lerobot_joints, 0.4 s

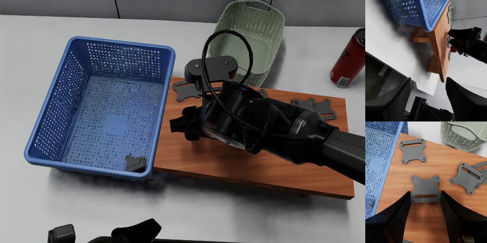R joints 51 103 -73 -24 46 54, 301 -21 146, 45 11 -89, 20 -98 -2, 49. L joints -111 78 -9 -88 -60 -61, 93 69 146, 67 -60 -44, 33 -29 90, 57. Camera -2 11 691, 48 2 -88, 5 -100 0
{"right_j1.pos": 50.7, "right_j2.pos": 102.8, "right_j3.pos": -73.2, "right_j4.pos": -24.3, "right_j5.pos": 45.6, "right_j6.pos": 54.5, "right_grip.pos": 49, "left_j1.pos": -111.3, "left_j2.pos": 77.7, "left_j3.pos": -8.9, "left_j4.pos": -87.8, "left_j5.pos": -60.2, "left_j6.pos": -61.0, "left_grip.pos": 57}

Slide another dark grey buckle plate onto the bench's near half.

{"right_j1.pos": 63.2, "right_j2.pos": 99.5, "right_j3.pos": -66.9, "right_j4.pos": -27.1, "right_j5.pos": 47.9, "right_j6.pos": 57.8, "right_grip.pos": 44, "left_j1.pos": -111.3, "left_j2.pos": 77.7, "left_j3.pos": -8.9, "left_j4.pos": -87.8, "left_j5.pos": -60.2, "left_j6.pos": -61.0, "left_grip.pos": 58}
